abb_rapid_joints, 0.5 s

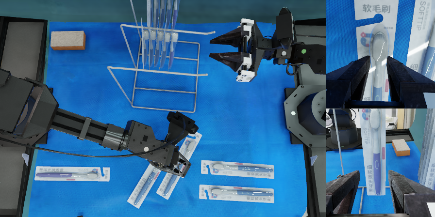R joints -35 -13 61 -38 -55 25, 128 -108 215, 8 100 -2, 100 -8 -2, 33. L joints -16 31 -3 0 63 -76, -134 20 19, 0 0 -100, -51 -86 0, 18. Camera -162 28 768, 24 -1 -97, 0 -100 1
T_ROB_R: MoveAbsJ [-35.2,-12.9,61.2,-38.5,-54.7,25.2], vmax, fine, tool0;
T_ROB_R: g_MoveTo 32.8;
T_ROB_L: MoveAbsJ [-16.4,30.7,-3.5,-0.4,63.2,-75.8], vmax, fine, tool0;
T_ROB_L: g_MoveTo 18.1;

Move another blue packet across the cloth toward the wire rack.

T_ROB_R: g_MoveTo 33.2;
T_ROB_L: MoveAbsJ [-16.4,30.8,-3.5,-0.4,62.7,-75.9], vmax, fine, tool0;
T_ROB_L: g_MoveTo 6.8;
